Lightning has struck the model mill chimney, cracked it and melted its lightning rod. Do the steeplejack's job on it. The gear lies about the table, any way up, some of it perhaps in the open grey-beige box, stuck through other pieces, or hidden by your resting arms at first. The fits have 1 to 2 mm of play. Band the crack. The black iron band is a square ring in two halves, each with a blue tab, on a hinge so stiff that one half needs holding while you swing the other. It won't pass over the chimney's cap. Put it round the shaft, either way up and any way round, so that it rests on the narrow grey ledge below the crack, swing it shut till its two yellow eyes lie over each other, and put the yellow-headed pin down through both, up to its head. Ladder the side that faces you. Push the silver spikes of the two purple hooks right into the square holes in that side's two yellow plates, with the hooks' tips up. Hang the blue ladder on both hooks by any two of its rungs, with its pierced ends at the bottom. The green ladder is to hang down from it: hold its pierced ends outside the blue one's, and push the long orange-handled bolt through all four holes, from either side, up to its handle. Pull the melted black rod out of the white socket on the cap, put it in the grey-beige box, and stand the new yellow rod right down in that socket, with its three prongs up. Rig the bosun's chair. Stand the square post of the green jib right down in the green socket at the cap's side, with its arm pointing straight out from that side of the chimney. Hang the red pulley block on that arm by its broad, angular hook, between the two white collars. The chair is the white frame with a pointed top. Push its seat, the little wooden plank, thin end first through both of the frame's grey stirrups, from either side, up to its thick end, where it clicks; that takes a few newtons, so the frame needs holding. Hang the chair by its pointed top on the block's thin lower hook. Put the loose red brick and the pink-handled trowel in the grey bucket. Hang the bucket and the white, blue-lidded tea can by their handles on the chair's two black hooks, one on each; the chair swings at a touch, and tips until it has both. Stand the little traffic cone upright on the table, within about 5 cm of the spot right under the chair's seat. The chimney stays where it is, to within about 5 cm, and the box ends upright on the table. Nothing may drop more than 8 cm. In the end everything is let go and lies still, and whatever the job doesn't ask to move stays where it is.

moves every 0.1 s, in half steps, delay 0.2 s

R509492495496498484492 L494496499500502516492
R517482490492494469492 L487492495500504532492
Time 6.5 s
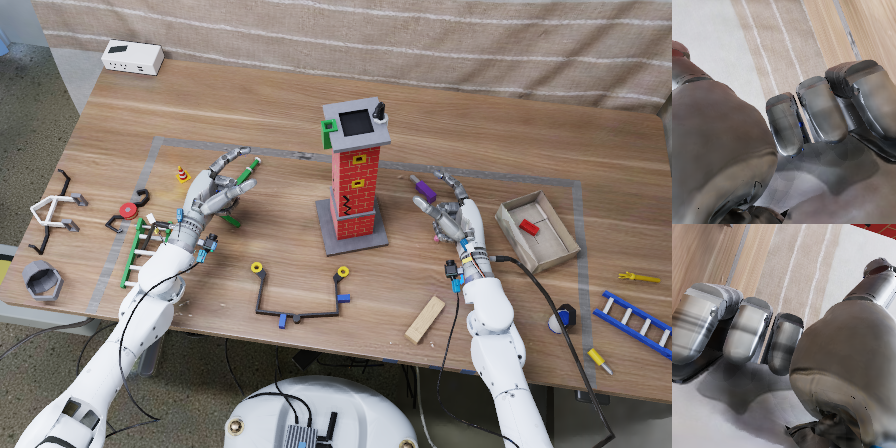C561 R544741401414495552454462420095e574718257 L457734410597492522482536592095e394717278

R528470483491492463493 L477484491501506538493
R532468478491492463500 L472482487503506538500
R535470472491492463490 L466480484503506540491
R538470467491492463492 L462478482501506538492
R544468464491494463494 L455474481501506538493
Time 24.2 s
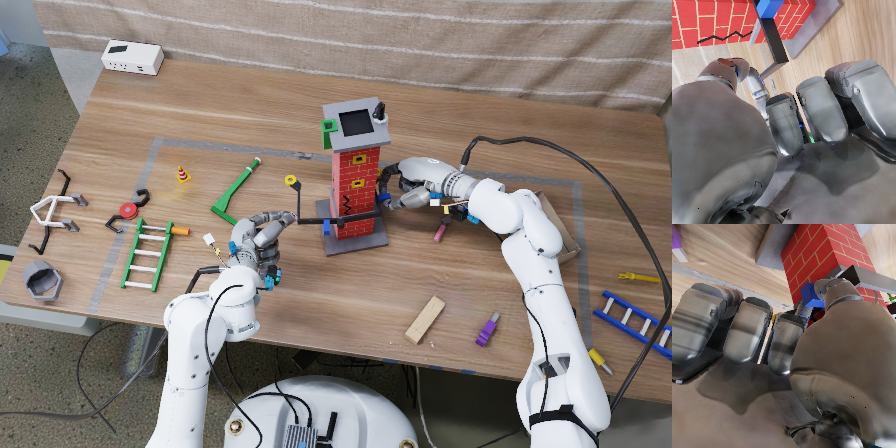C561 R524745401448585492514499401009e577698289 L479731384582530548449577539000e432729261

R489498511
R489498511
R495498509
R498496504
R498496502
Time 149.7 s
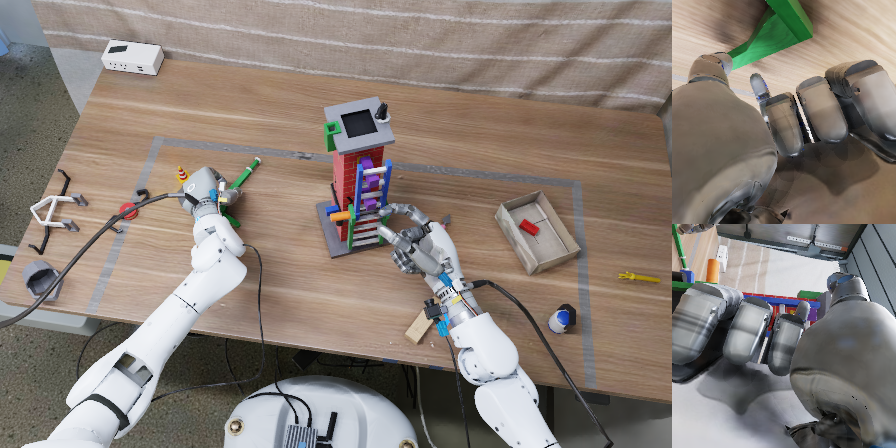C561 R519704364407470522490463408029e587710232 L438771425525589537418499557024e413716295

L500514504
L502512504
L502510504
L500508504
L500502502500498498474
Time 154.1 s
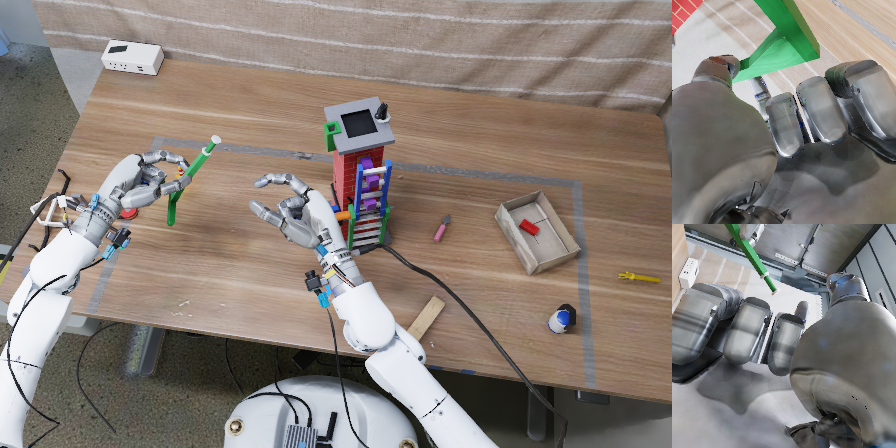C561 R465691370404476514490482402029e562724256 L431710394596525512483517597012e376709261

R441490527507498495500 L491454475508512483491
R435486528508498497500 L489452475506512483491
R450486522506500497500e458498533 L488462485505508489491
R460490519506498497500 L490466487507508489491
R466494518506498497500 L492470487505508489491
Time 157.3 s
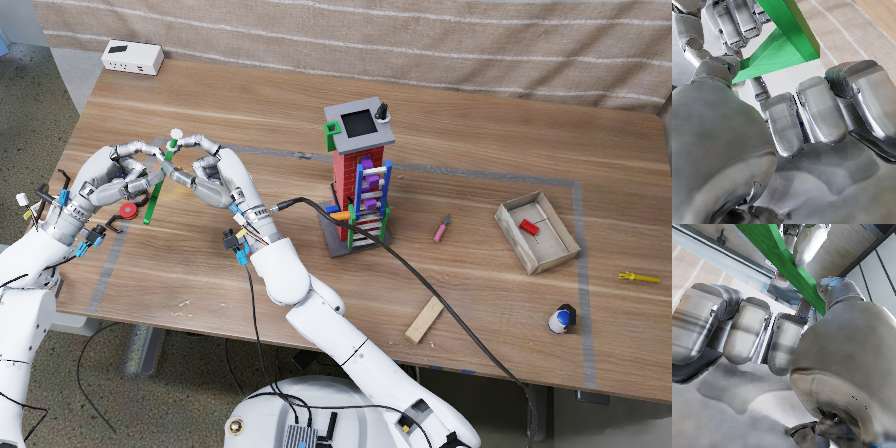C561 R431683383402482511490495401012e537720279 L427690383600501494506509599012e378710262

R502500500500500500491
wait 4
L500500500500500500523
L500500500500500500523
L500500500500500500515
hold
hold
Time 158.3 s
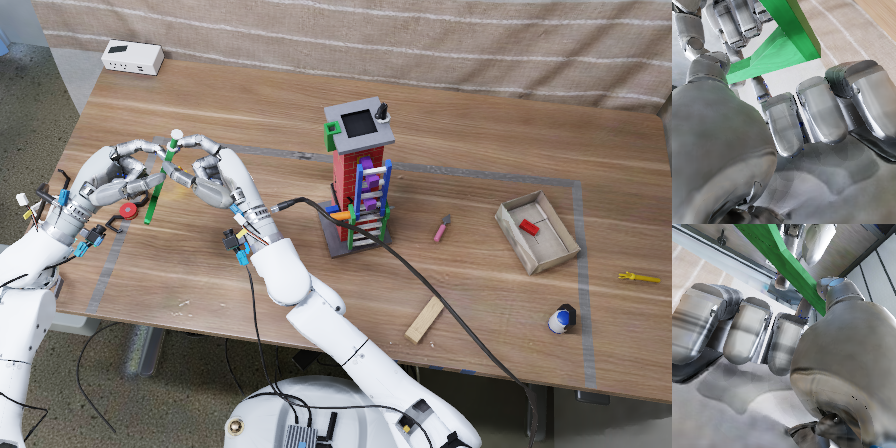C561 R431683383402482511490495401012e537720279 L427690383600501494506508599028e378710262

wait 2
L472508501
L442516503
L454510504
L457508507501498508500
L448510506502498516500
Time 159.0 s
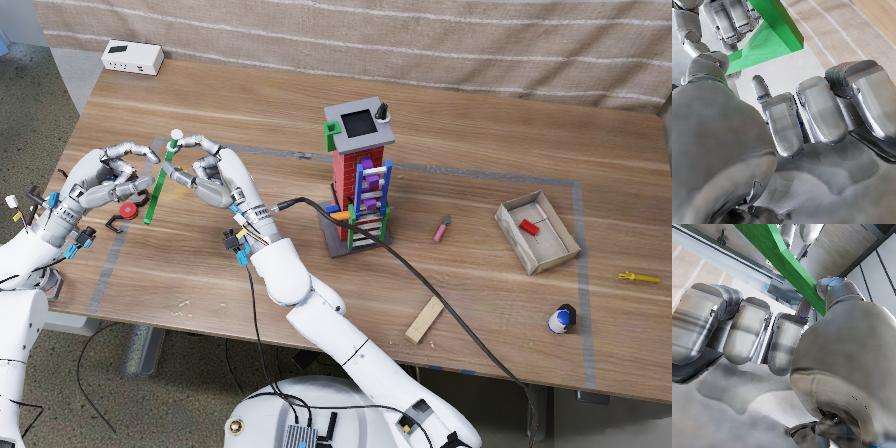C561 R431683383402482511490495401012e537720279 L421692383600501494506509599029e377710264

R512492503509510491491 L454506522504494530500
R525486505516520480491 L475498529505494538500
R531480502519524476491 L497486545507494539500
R528476501521522473491 L511486557507494539500
R526476499519520476491 L528486561507496537500
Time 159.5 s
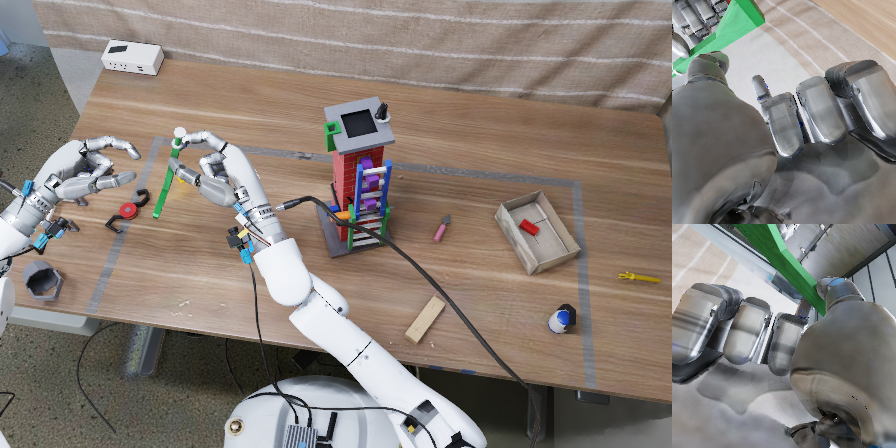C561 R435681384402490520480503402012e540720278 L413693388597523498500507600029e373703268

R524476501517520478491 L534488564506496534500
R518480500514514484491 L530490551503498526500
R516480498512512486491 L530492551503498522500
R518482500512514482491 L533496558503496526500
R520480500514516482491 L538496564503496526500
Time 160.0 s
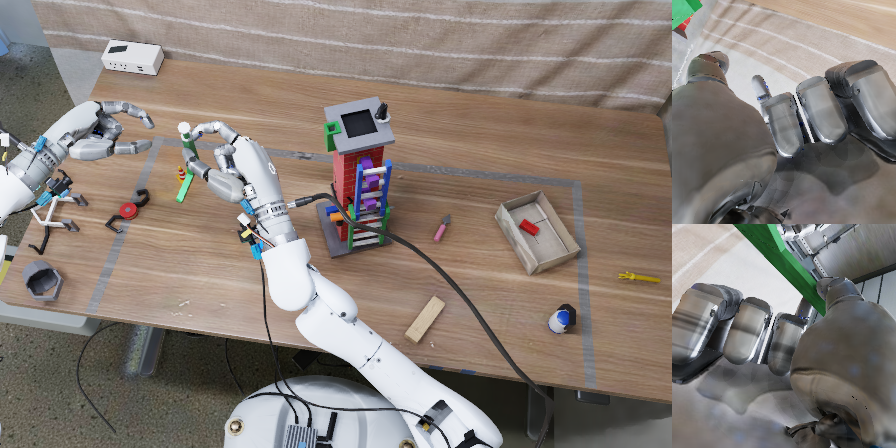C561 R441676385407504536466523409012e545719279 L418691402587550504494502600029e370695278

R524472501518518480491 L530494545504500518500
R528470501519522476491 L517496524503500510500
R532466500521524473491 L505502511
R530466498521522475491 L502502504
R528468501521522475491
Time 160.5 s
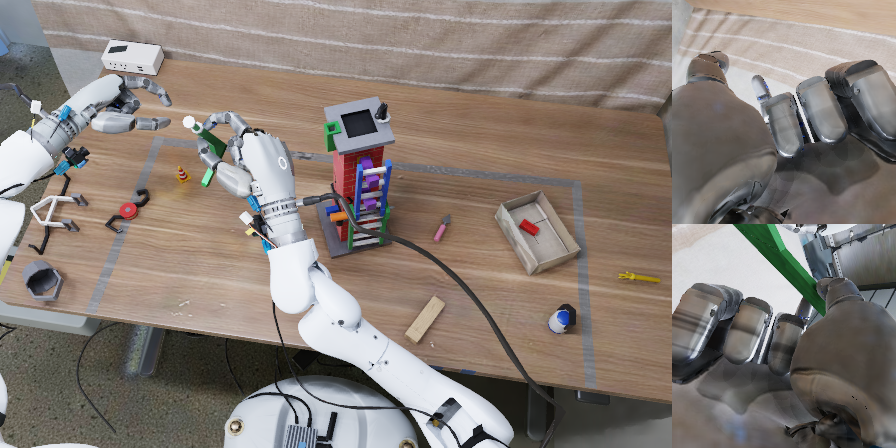C561 R449671386417515553457542420012e549717281 L424691413578562507492499600029e371691287

R528470501519522474491
R528470501519522474491
R526470501521522473491
R525476503521522473491
R525480503519522474491
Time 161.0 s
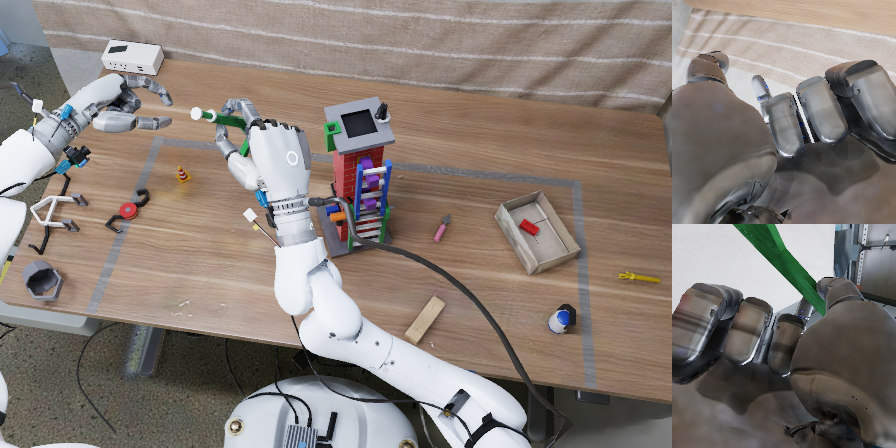C561 R458662387437521575454567442012e554713286 L424691413578563507492499600029e371691288

R525482503519522474491
R523484503521522473491
R523490505521524473491
R521498508519524472491
R519502508519524472491
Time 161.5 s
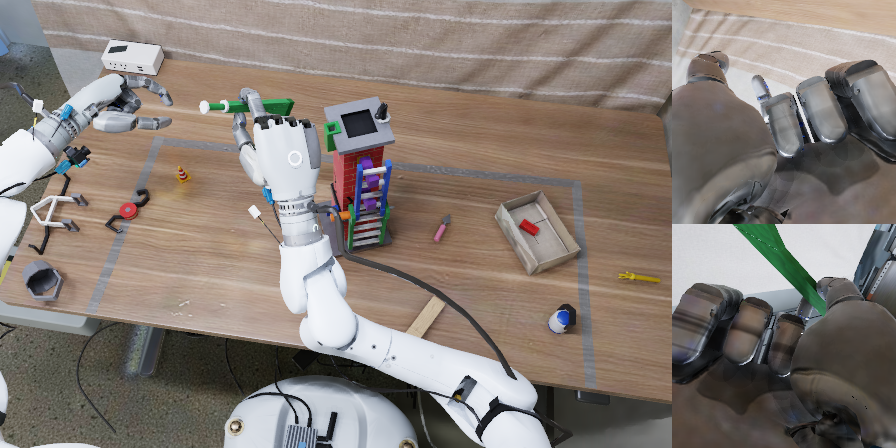C561 R465657388457518588460584463012e557708291 L424691413578563507492499600029e371691288

R519504510519524472491
R518512512519524472491
R518516512519522472491e497498504
R514522512517520474491e491508495
R512528515512518480491
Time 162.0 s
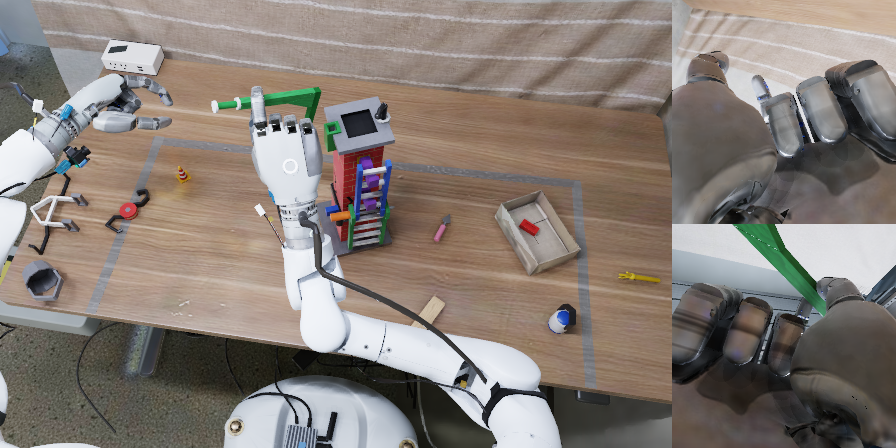C561 R471657389483507598479597489012e558704295 L424691413578563507492499600029e371691288

R509526511510516485491
R503518506507510489491
R503514506505508491491e488516487
R505512505507508491491e488520483
R509522509505510491491
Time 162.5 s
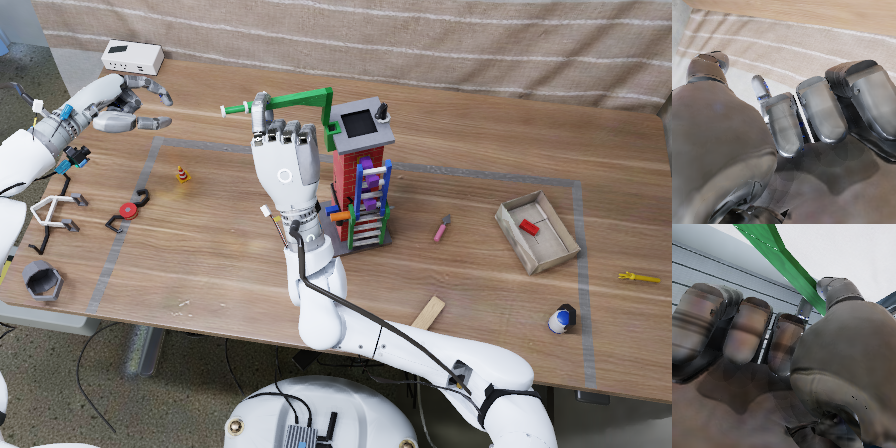C561 R473661391494500600490599499012e556705295 L424691413578563507492499600029e371691288

R507522509505510489491
R502512504503506494491
R498508502e495510491
Re495510491
R502504502
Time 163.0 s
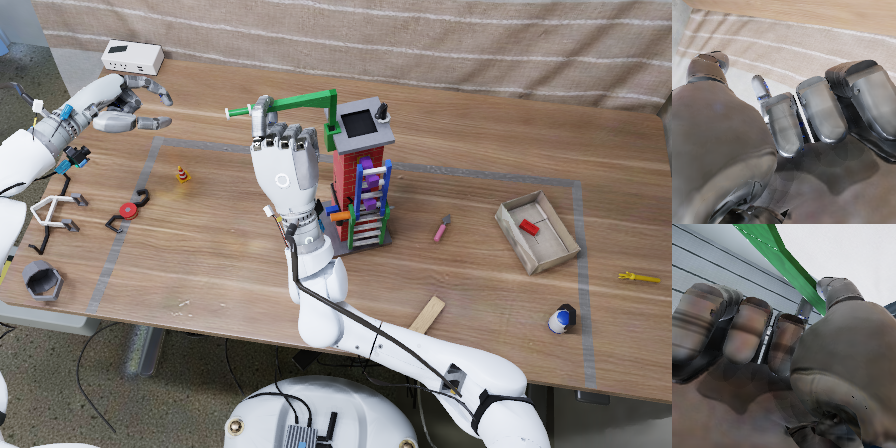C561 R474663392500496600496600504012e554707293 L424691413578563507492499600029e371691288

hold
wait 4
R500510502494498497507
R498518502489496493500
R498510498494496497500
R498498496e502504496
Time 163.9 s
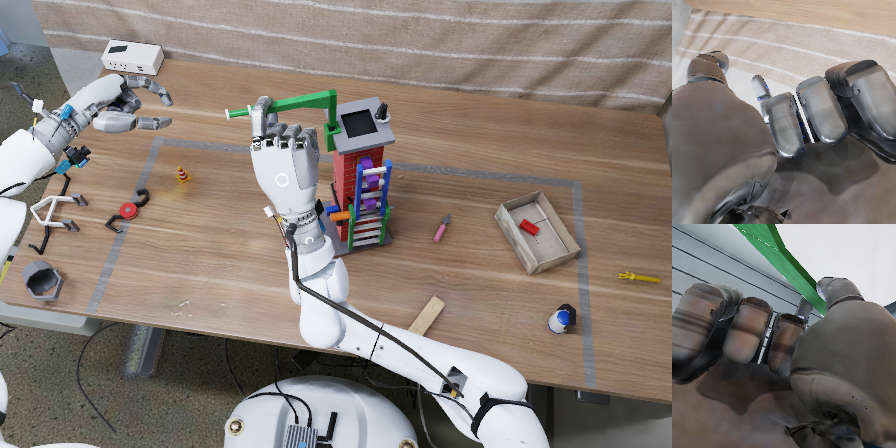C561 R474665393500499600498600501012e554708292 L424691413578563507492499600029e371691288

R498504498
R500514500
R500522500
R500526500
R500524500e488518481
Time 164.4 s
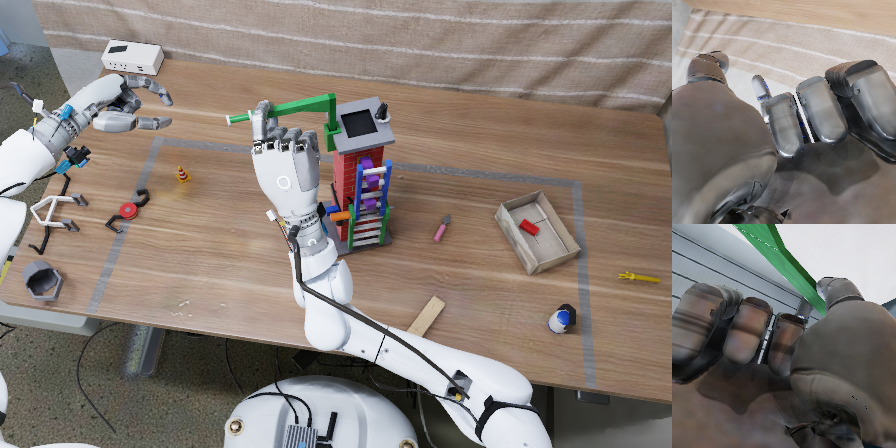C561 R474668393499500600499600500011e556709291 L424691413578563507492499600029e371691288

R500524502e488520481
R502524502
R500524502
R500514500
R500512500
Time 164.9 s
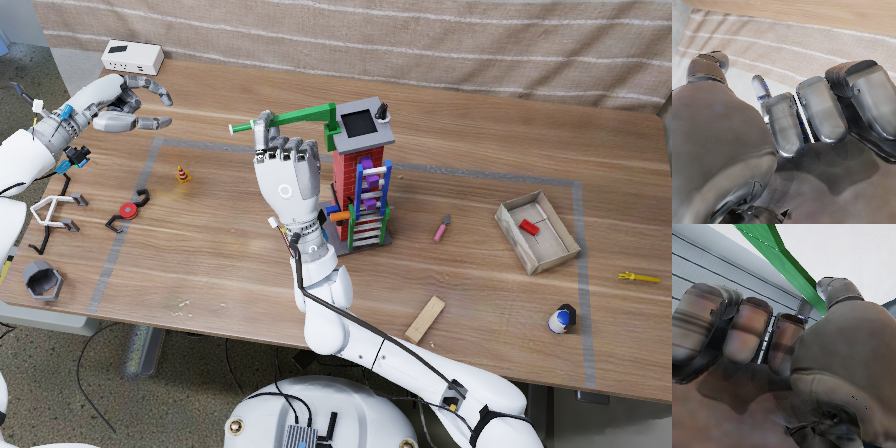C561 R474673393499500600499600500011e554712287 L424691413578563507492499600029e371691288

R500512500
R500516502
R500510500
R500508500
R500510500
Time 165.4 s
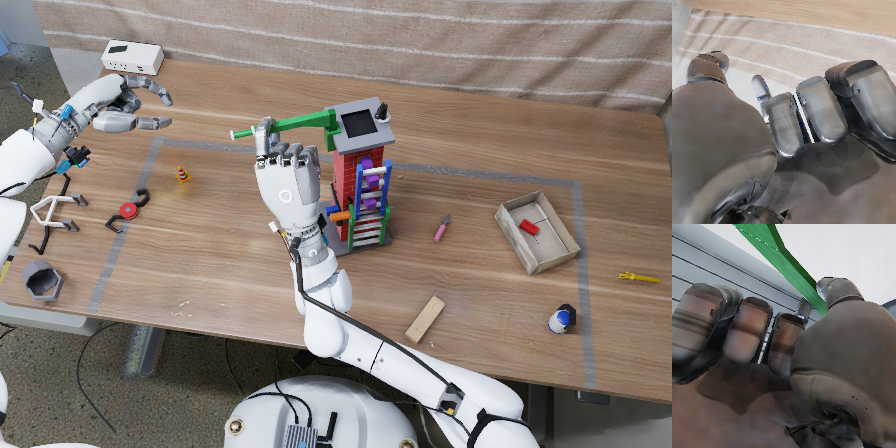C561 R474677393499501600499600499011e553713286 L424691413578563507492499600029e371691288

R500508500e493510489
R500506502e493508491
R500506502
R500506502
R500506502
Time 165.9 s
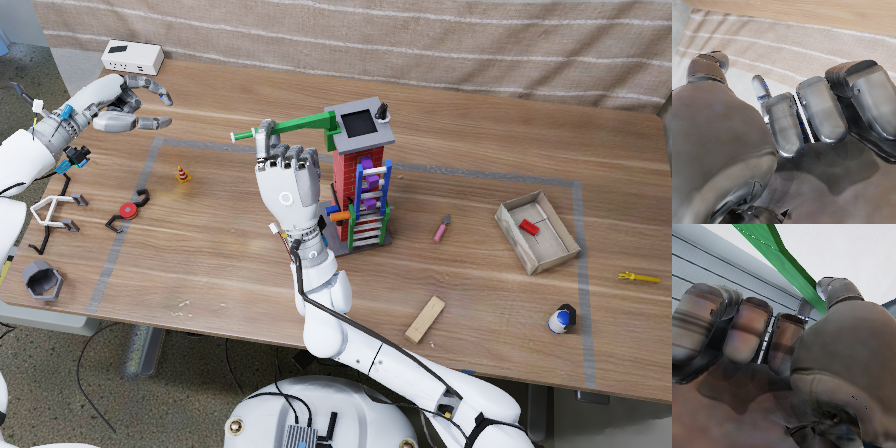C561 R474678392499500600499600500011e552714285 L424691413578563507492499600029e371691288

R500506502
R500506502
R500506502
R500504502
R500504502
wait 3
R502502500500500500522
R502502500500500500522
R502498498500502500510
R498492496
R496490497
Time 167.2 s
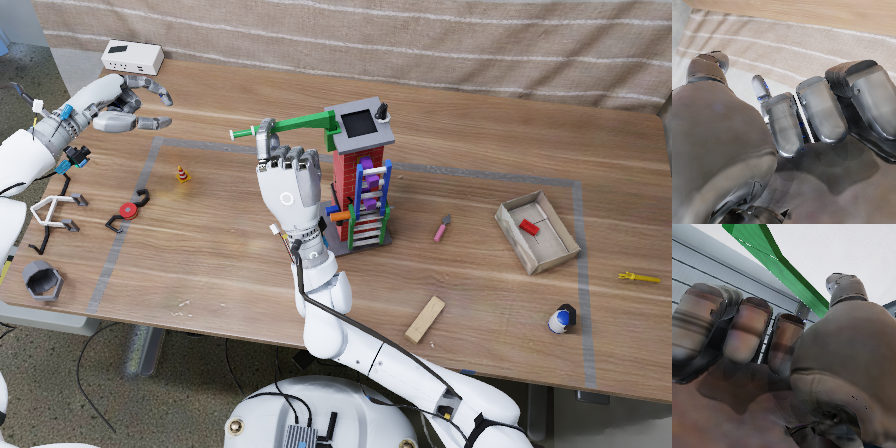C561 R474679393499502600498600498027e552714285 L424691413578563507492499600030e371691288

R498492496
R499488478 L486526498497492506505
R499484460 L469552496493482511505
R500488452 L463568490490478513500
R500498470 L479544490493488507500
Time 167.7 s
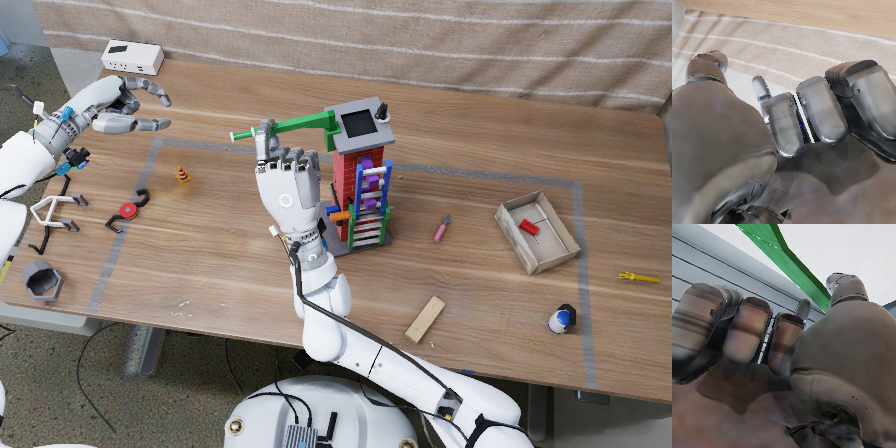C561 R474677389500500600498600500027e554714284 L421695414575566511485500599033e370691285

R507508471493496495500 L481542490495488507505
R514512464487494490500 L469552494493482511500
R519512455484494488500e566494466 L464566488490478513500
R525520457482494488500e570490461 L466566488492478513505
R533530460478494487500 L468566488492480513505
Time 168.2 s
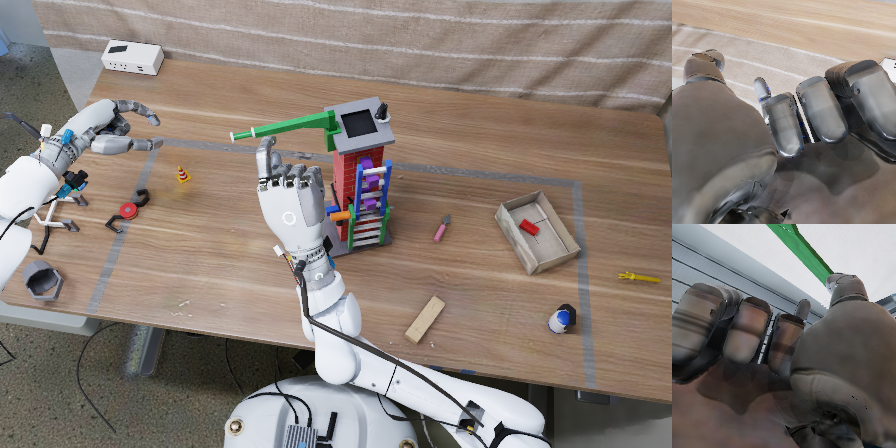C561 R475678381497507600504600494027e562714280 L414707412567572517471504596037e367691278

R536530461478494485500 L468568488490480513500
R537532457480492484506 L466566488492478513505
R541540457480492486506 L468566488492478513500
R543544459478492485500 L470568487490480513500
R544546461478492485500 L473566489489480511506
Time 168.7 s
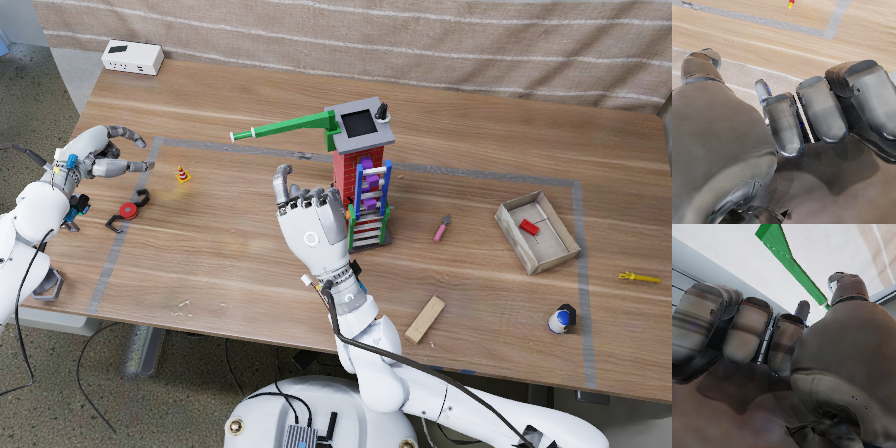C561 R483685372493525597517596476031e581707271 L405723411553581524452506588044e366692272

R546544462482494486500 L471564491491480511505
R546546462482494486500 L473564491491482511500
R531534472487496490500 L483544494495488507500
R531532474487496490505 L481542496495486507500
R537544469484494488505 L471550497493482511500
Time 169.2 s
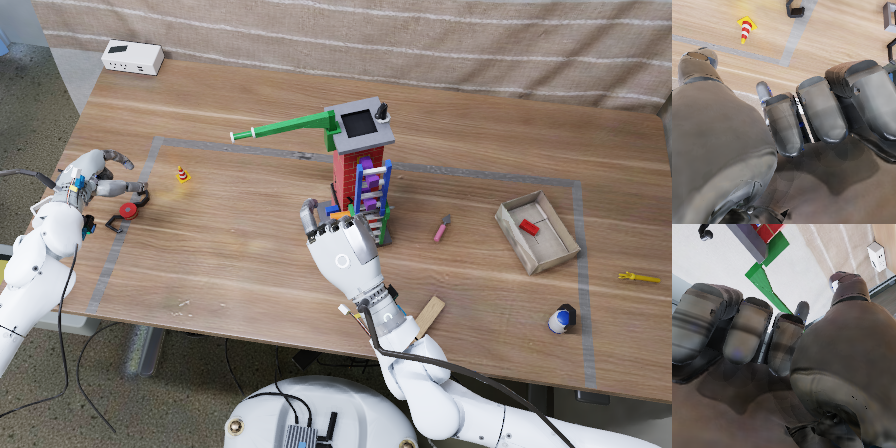C561 R494697363491543590530587462032e597694261 L396738409540588526437506577049e367694271

R546548466482494486500 L469560498491482511500
R533536476487496490500 L482544498495488507500
R534534478489496489500 L476544499495486509500
R537542473487494490500 L466552502493482511500
R547548472484496486500 L464562500491480511500
